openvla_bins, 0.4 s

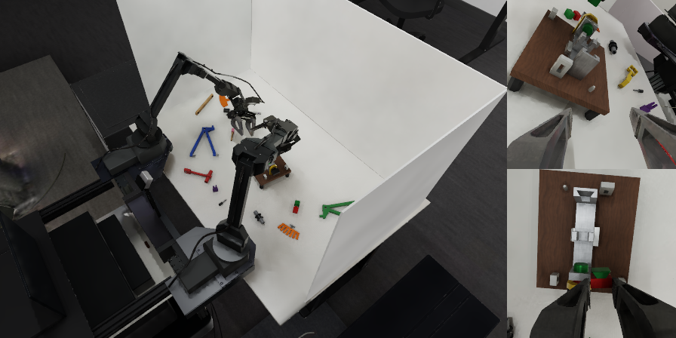R 95 -61 1384, -16 38 91, 83 -44 33, 19. L -30 -156 1511, 28 92 -27, -72 1 -69, 55. Camera 1231, 0 -58 -81

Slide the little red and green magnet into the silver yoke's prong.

103 110 142 132 134 135 0 128 128 128 128 128 128 210
